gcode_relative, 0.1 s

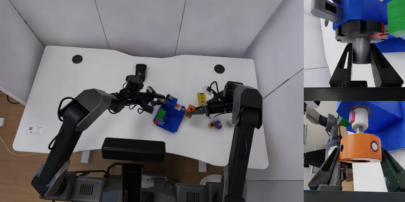R 348 -195 92, -18 94 -29, 48 -17 -86, 60. L 395 -59 93, 22 -85 -49, -65 24 -72, 26. Camera 40 -35 947, 37 2 -93, 9 -100 1

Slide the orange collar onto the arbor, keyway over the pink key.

T1 G91 G1 X0.5 Y1.7 Z0.1 A0.0 B0.0 C0.0 S48.1
T2 G91 G1 X0.0 Y0.0 Z0.0 A0.0 B0.0 C0.0 S13.7
